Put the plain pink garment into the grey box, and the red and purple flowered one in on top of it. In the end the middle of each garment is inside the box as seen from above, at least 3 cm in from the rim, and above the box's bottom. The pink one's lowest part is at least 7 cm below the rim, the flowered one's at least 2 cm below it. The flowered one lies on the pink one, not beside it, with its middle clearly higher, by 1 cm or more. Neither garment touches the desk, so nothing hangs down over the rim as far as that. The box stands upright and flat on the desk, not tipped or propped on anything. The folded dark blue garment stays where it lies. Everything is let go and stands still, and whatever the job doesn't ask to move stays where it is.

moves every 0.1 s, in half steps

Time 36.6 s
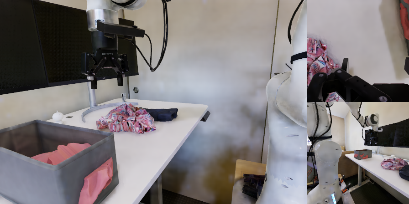C513 R467524386499600498429498429089e581443348

R509490591504484498500
R505492595505482499500
R504492609505480499500
R499490592505484499500
R500494595505482499500
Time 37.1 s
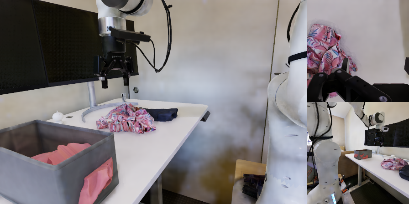C513 R471525401499600497436497423089e579443351

R498498598505482499500
R501502609505480499500
R499498592505484499500
R500504595505482499500
R499508597505482499500
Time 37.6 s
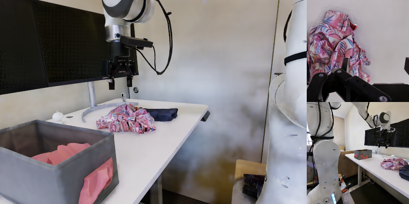C513 R473529415499600498443498418089e575444354

R501510602505480499500
R500506591504484498500
R498506582504486498500
R495504571504486498500
R492502565503486499500
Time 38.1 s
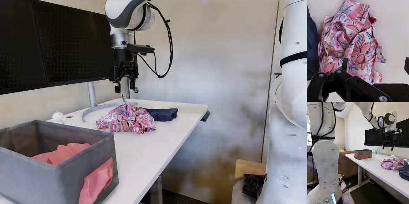C513 R475533426500600498449499414089e571445358

R493500559503488499500
R494496554503490499500
R493492547502492501500
R491490543502492501500
R490490541502492501500
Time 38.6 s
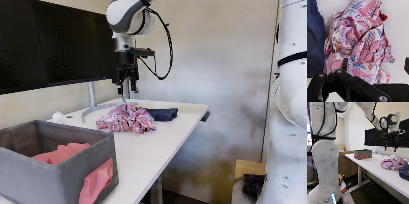C513 R476536432501600499453499412089e568446360

R491490539502494501500
R491492539502494501500
R491490534502494501500
R490488529
R488484525
